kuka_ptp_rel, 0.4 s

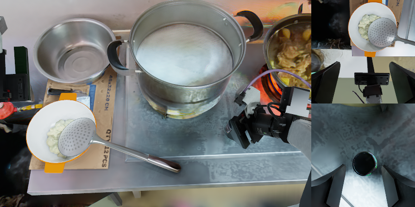R joints -18 87 38 -16 -42 -51, 302 -248 39, 51 54 -67, 70 -71 -5, 63. L joints 12 85 109 -87 5 10, 273 298 313, 47 0 -88, 1 -100 0, 87. Camera -30 3 803, 49 -1 -87, -4 -100 -1

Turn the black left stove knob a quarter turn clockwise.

R: PTP_REL {A1 0.17, A2 0.81, A3 -0.39, A4 1.29, A5 0.37, A6 0.30}
R: GRIP(55.9)
